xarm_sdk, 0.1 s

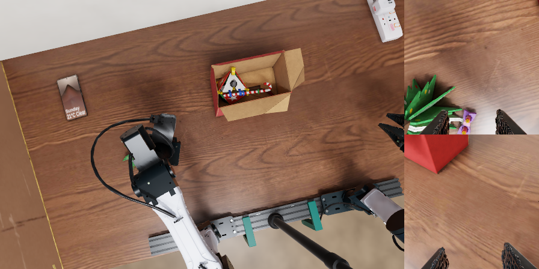R 226 -332 228, 68 45 -58, 56 -83 1, 37. L 320 304 234, 45 -13 -88, -35 -94 -4, 31. Camera 209 220 1043, 12 -3 -99, -23 -97 0
right.set_servo_cartesian([226.0, -331.9, 227.7, 179.1, -54.8, 34.7])
right.set_gripper_position(337)
left.set_servo_cartesian([320.1, 303.6, 234.4, -177.4, -28.1, -21.8])
left.set_gripper_position(284)

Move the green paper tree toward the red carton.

right.set_servo_cartesian([226.0, -332.0, 227.6, 179.0, -54.8, 34.9])
right.set_gripper_position(342)
left.set_servo_cartesian([316.6, 333.2, 218.6, -178.7, -25.8, -29.5])
left.set_gripper_position(292)
